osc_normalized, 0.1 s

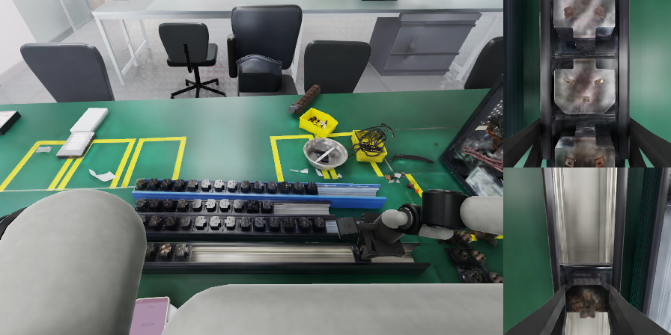R 347 -225 78, 0 17 -99, 100 -1 0, 32. L 350 479 48, -1 -43 -90, -100 1 1, 62. Base. Camera 62 60 670, 70 0 -72, 0 -100 0

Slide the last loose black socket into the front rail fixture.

[-0.002, 0.087, 0.000, 0.000, 0.000, 0.000, 0.37, 0.000, 0.000, 0.000, 0.000, 0.000, 0.000, 0.53, 0.000, 0.000, 0.000]
